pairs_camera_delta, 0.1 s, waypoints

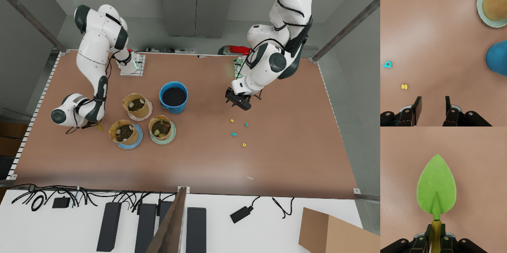R -680 -34 1007, -18 3 98, 72 -68 15, 17. L 236 -139 824, -22 26 94, -83 -56 -4, 39. Camera 1047, 1 -31 -95

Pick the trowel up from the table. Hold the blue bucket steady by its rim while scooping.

R: position x=-10 y=+17 z=+31 rotation rx=+2.0 ry=-2.9 rz=+2.2 grip=-17 | L: position x=+1 y=+0 z=+0 rotation rx=+0.3 ry=-0.2 rz=-0.1 grip=-1
